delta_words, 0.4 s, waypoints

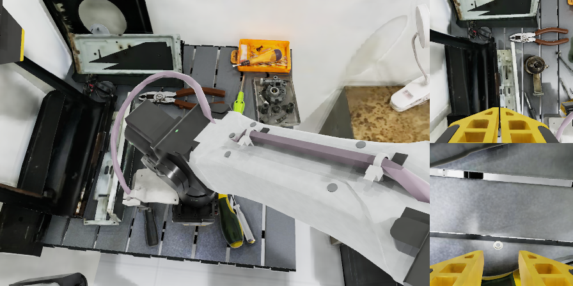R -58 512 145, -13 99 1, 1 -1 100, 26. L -244 245 252, 7 89 45, 99 -2 -11, 0. Camera 555, -4 89 46, 100 5 0

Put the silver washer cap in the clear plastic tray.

R right 8 down 35 near 5 tipnear 1 cw 1 tipright 2 open 1 L right 0
